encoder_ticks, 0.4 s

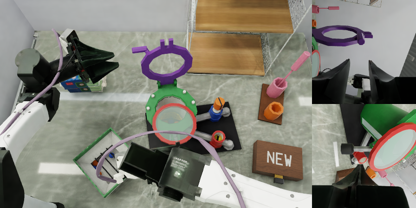R joints 70 95 88 -67 22 -34, 185 -23 194, 45 12 -88, 87 16 47, 0. L joints 0 93 58 41 63 -105, 393 148 312, 47 -88 4, 14 12 98, 31. Camera 6 -4 869, 43 5 -90, 5 -100 -3
2848,3126,3048,1289,2300,1664,0,2050,3109,2705,2510,2766,853,31

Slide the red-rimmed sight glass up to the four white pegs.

2841,3134,3025,1291,2315,1662,0,2050,3109,2705,2510,2766,854,32
